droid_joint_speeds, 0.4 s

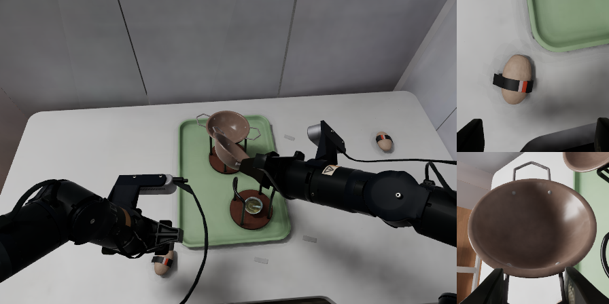R joints 42 70 -38 58 6 0, 255 -40 251, 54 67 -50, 7 -63 -77, 38. L joints -36 73 -38 -7 47 -24, 179 149 145, 12 -21 -97, -15 -97 19, 69. Camera -10 24 699, 56 -4 -83, -8 -100 0

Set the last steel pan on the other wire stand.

[0.11, -0.07, 0.40, -0.33, -0.46, -0.85, 0.85, -0.28, 0.36, 0.19, 0.41, -0.39, -0.31, 0.30]
